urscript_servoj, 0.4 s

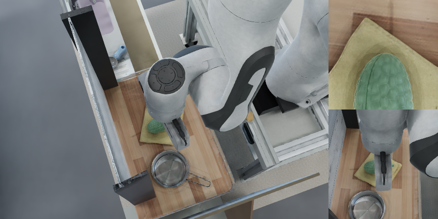R joints -6 11 5 -159 -8 170 45, 380 5 69, 1 -1 -100, 12 -99 1, 64. Camera 467 253 980, -10 -28 -95, -94 33 0
servoj([-0.1037, 0.1895, 0.0900, -2.7712, -0.1380, 2.9673, 0.7807])
rq_move(47)

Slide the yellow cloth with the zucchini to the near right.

servoj([-0.0499, 0.3762, 0.0282, -2.6922, -0.1753, 3.0682, 0.8187])
rq_move(45)
